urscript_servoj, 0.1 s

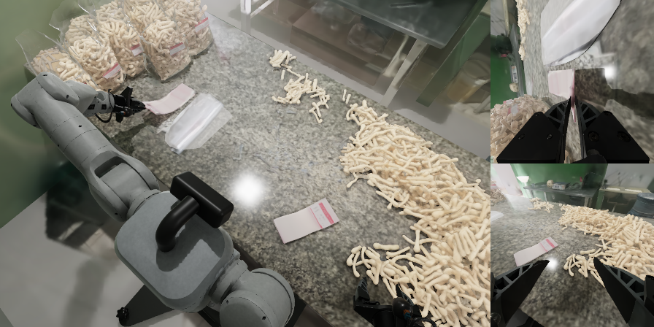R joints -131 -64 167 -129 15 48 82, 251 -404 222, 74 31 -59, 37 -93 -1, 82. L joints 100 22 -28 -75 -9 -39 23, 308 633 85, 70 -10 -71, -71 1 -71, 9. Camera -32 -202 1025, 37 32 -88, 63 -77 -1
servoj([-2.2951, -1.1165, 2.9156, -2.2522, 0.2631, 0.8382, 1.4392]) # right
rq_move(0) # right
servoj([1.7431, 0.3841, -0.4966, -1.3134, -0.1616, -0.6808, 0.4014]) # left
rq_move(226) # left

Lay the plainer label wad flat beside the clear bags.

servoj([1.7539, 0.3602, -0.4941, -1.3019, -0.1441, -0.6740, 0.4022]) # left
rq_move(255) # left
